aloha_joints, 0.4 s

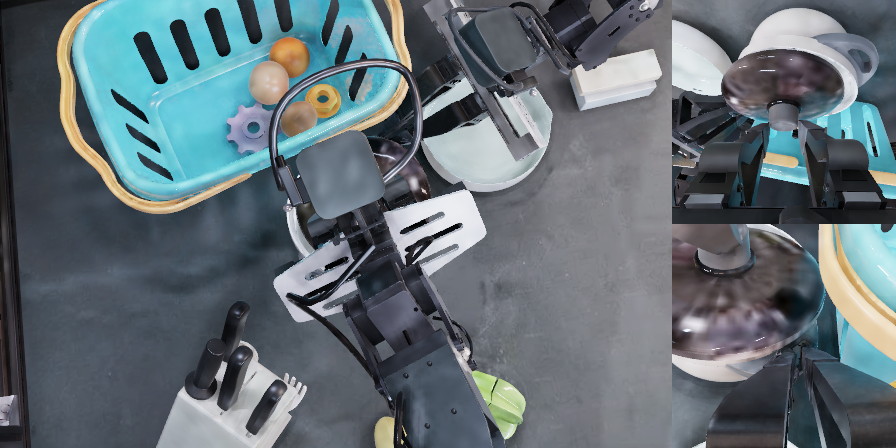R joints 29 9 55 -69 73 146, 72 -204 59, 87 26 -43, 35 -93 13, 0. L joints 13 30 -4 -17 17 7, 116 -145 99, 7 -73 -67, 95 25 -18, 26. Camera 159 38 771, -3 -23 -97, -99 15 0
[0.226, 0.515, -0.067, -0.296, 0.302, 0.117, 0.40, 0.505, 0.150, 0.963, -1.202, 1.267, 2.552, 0.00]

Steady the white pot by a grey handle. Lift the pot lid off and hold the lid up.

[0.226, 0.519, -0.069, -0.309, 0.291, 0.128, 0.00, 0.505, 0.150, 0.964, -1.201, 1.267, 2.552, 0.00]
